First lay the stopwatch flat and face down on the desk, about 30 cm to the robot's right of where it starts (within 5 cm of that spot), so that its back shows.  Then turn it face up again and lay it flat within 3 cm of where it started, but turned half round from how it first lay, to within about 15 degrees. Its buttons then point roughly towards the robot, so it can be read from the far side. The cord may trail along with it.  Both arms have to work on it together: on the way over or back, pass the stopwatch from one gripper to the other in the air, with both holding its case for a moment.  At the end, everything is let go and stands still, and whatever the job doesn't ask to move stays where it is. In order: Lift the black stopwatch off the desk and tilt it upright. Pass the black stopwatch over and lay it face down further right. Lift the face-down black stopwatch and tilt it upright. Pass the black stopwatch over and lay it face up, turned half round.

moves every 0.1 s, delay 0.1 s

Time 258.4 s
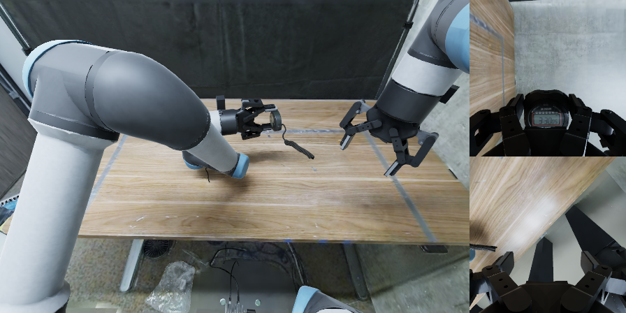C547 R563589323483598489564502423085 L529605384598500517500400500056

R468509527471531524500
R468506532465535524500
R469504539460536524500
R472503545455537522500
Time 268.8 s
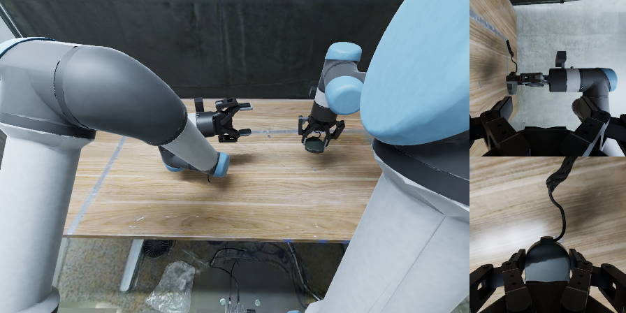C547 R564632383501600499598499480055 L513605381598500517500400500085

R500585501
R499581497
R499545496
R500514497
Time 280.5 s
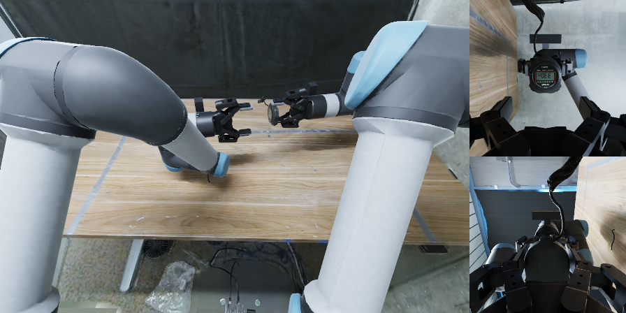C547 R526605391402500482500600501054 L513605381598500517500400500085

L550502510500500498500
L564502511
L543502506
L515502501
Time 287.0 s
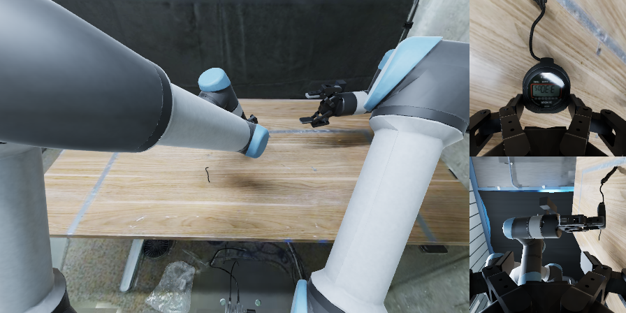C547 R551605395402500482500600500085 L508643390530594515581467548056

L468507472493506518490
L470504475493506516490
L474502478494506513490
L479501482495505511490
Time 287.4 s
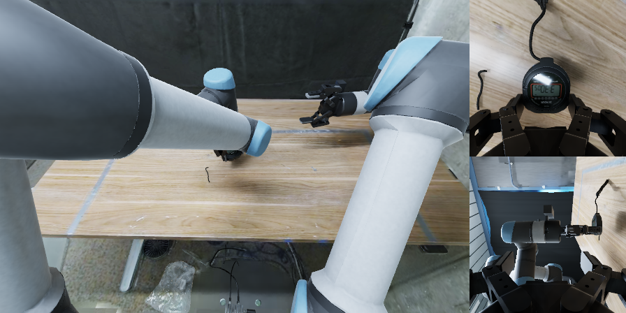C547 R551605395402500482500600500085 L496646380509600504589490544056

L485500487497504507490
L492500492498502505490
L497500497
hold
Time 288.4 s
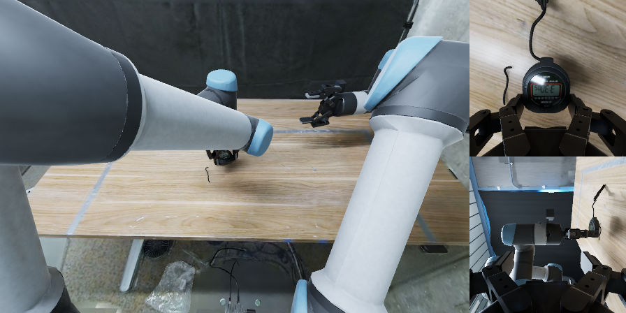C547 R551605395402500482500600500085 L491646376499600500592501540056

L500531498
L500511498
L499502499
L499502499
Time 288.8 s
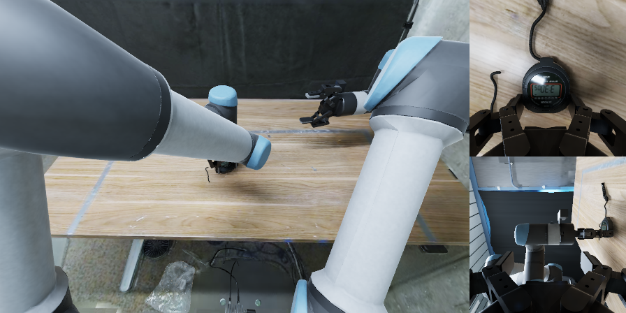C547 R551605395402500482500600500085 L491657376500600500592500540056

L500502499
L500502499
L500502499
L500502499
L500502499
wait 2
L500501500500500500529
L500500500500500500529
L500500500500500500529
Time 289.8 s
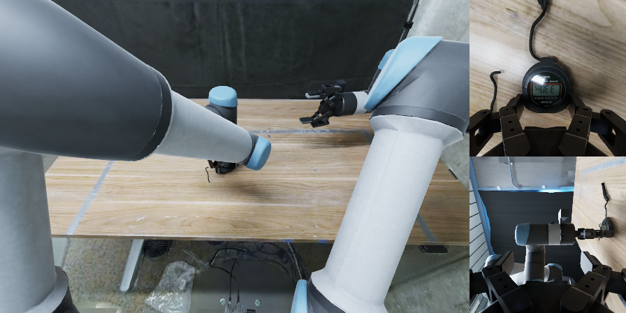C547 R551605395402500482500600500085 L491658376499600500592501540059

L500500500500500500523
L500500500500500500510
hold
hold
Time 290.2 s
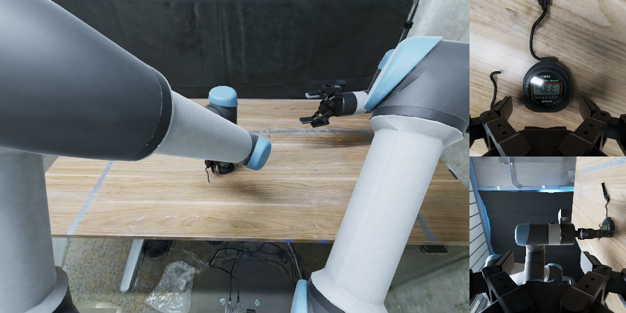C547 R551605395402500482500600500085 L491658376499600500592501540085

L500480501
L500443501
L500426500
L500449500
L500482500
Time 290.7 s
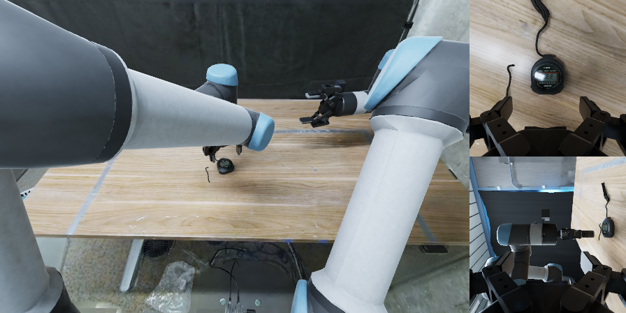C547 R551605395402500482500600500085 L491641376499600499592501540085

L501497501
L501498501
L501498501
L500498501
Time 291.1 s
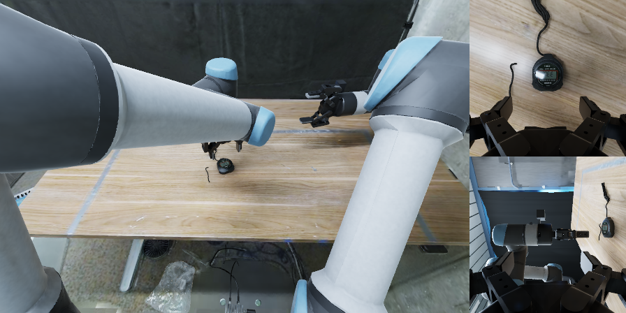C547 R551605395402500482500600500085 L491639375499600499592501540085

L500498501
L500498501
L500498501
L500498501
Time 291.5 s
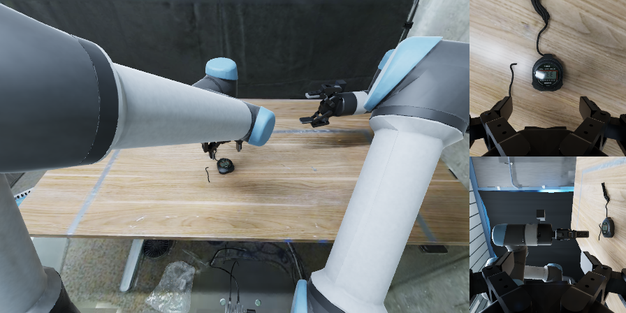C547 R551605395402500482500600500085 L491639375499600499592501540085

hold
hold
hold
hold
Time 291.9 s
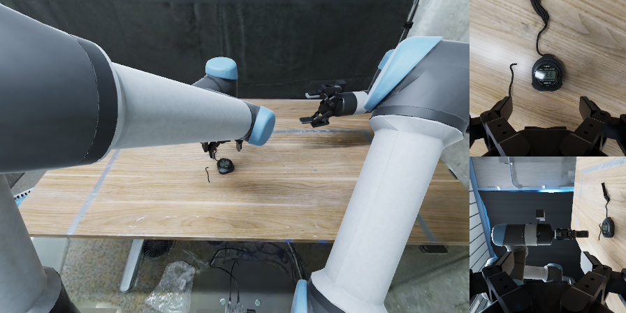C547 R551605395402500482500600500085 L491638376499600500592501540085

done
